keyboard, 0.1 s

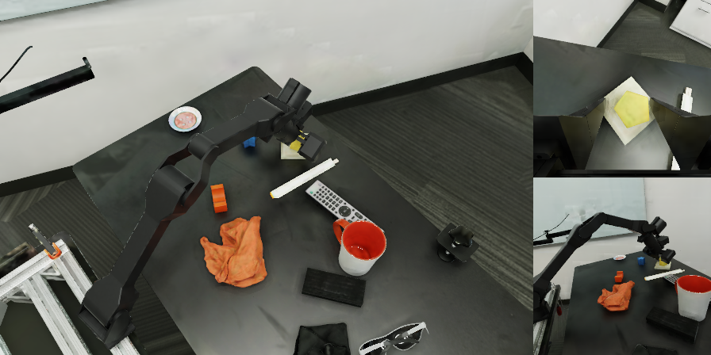R 79 904 702, 34 84 42, 77 1 -64, 64. Camera 936, 0 84 54, 100 0 0

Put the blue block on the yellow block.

> a8 r14 s7
